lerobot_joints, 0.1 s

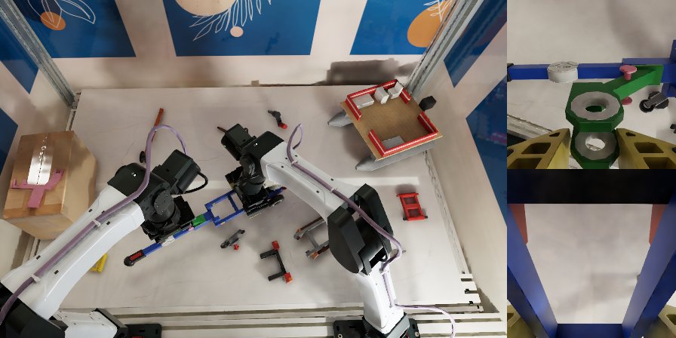R joints 39 125 106 -65 -11 101, 324 10 78, -4 23 -97, -88 -48 -8, 64. L joints -35 86 76 -77 -2 -62, 220 159 161, 7 0 -100, 48 -88 3, 29. Camera -37 -10 905, 48 -1 -88, -2 -100 0
{"right_j1.pos": 39.5, "right_j2.pos": 124.8, "right_j3.pos": 106.4, "right_j4.pos": -64.6, "right_j5.pos": -11.2, "right_j6.pos": 101.5, "right_grip.pos": 69, "left_j1.pos": -34.6, "left_j2.pos": 85.7, "left_j3.pos": 76.2, "left_j4.pos": -77.1, "left_j5.pos": -2.3, "left_j6.pos": -62.0, "left_grip.pos": 31}

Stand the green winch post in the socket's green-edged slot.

{"right_j1.pos": 39.2, "right_j2.pos": 124.4, "right_j3.pos": 105.8, "right_j4.pos": -63.9, "right_j5.pos": -12.3, "right_j6.pos": 101.3, "right_grip.pos": 25, "left_j1.pos": -34.7, "left_j2.pos": 86.2, "left_j3.pos": 76.4, "left_j4.pos": -77.6, "left_j5.pos": -2.6, "left_j6.pos": -62.2, "left_grip.pos": 0}
